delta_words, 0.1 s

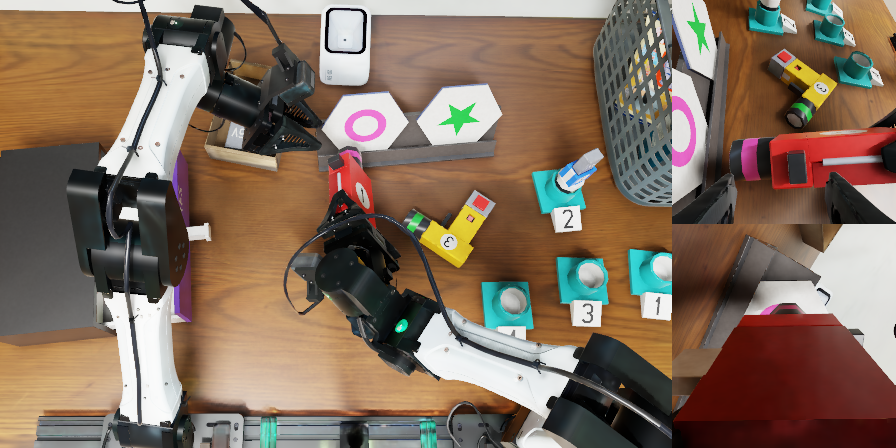R 41 762 282, -10 40 91, -53 -80 29, 76. L -22 711 382, 85 50 -15, -2 -26 -97, 42. Camera 900, 2 94 33, 100 -2 0

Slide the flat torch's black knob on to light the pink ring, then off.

R right 13 down 7 tipaway 3 cw 3 tipright 2 close 41 L right 7 down 15 near 1 tipnear 3 cw 1 tipleft 1 open 1
